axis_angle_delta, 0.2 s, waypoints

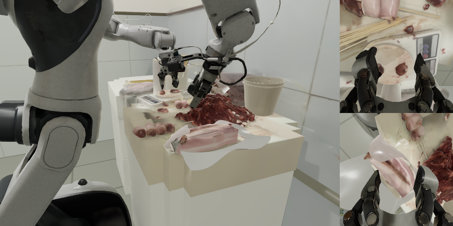R 321 -261 163, -26 39 -88, 49 84 22, 67. L 423 212 93, 1 -20 -98, -100 -4 -1, 65. Camera 14 -831 355, 35 87 -34, 93 -37 0

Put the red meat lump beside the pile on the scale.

right position: 0.0 0.0 0.0; rotation: 0.60 -0.43 -0.68 0.1; gripper: 6.8
left position: -2.0 -2.8 -0.5; rotation: -0.02 0.07 -1.00 6.9; gripper: 6.9
